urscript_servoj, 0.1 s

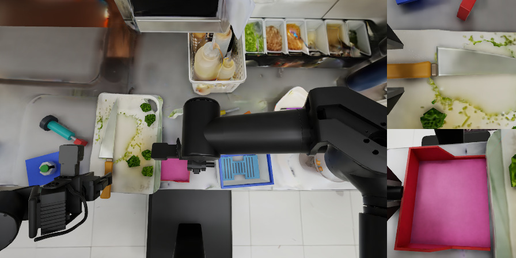R joints -84 -13 112 -100 -87 70 7, 263 -25 33, -26 -2 -97, 97 -3 -26, 18. L joints -24 92 -65 -141 118 23 55, 223 290 70, 20 0 -98, -3 -100 0, 51. Camera 293 -6 707, 14 -1 -99, 0 -100 1
servoj([-1.4677, -0.2268, 1.9523, -1.7538, -1.5108, 1.2213, 0.1239]) # right
rq_move(211) # right
servoj([-0.4159, 1.5980, -1.1325, -2.4643, 2.0576, 0.4079, 0.9673]) # left
rq_move(133) # left

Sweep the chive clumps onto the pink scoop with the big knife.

rq_move(255) # right
servoj([-0.4235, 1.5921, -1.1258, -2.4583, 2.0662, 0.4068, 0.9722]) # left
rq_move(130) # left
